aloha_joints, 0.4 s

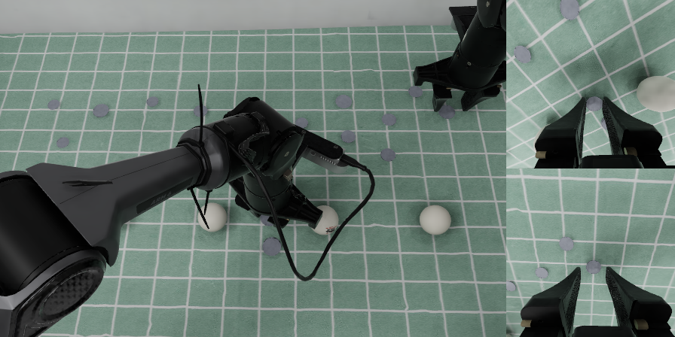R joints 3 131 -104 0 64 1, 469 -283 31, 6 0 -100, 2 -100 0, 38. L joints -45 123 -87 -2 54 -13, 298 -8 14, 4 -2 -100, -51 -86 -1, 24. Camera 10 -13 689, 47 4 -88, 0 -100 -4
[-0.789, 2.150, -1.521, -0.030, 0.950, -0.234, 0.24, 0.059, 2.280, -1.809, -0.007, 1.109, 0.018, 0.38]

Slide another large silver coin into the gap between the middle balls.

[-0.789, 2.150, -1.521, -0.030, 0.950, -0.234, 0.18, 0.059, 2.301, -1.764, -0.008, 1.045, 0.019, 0.39]
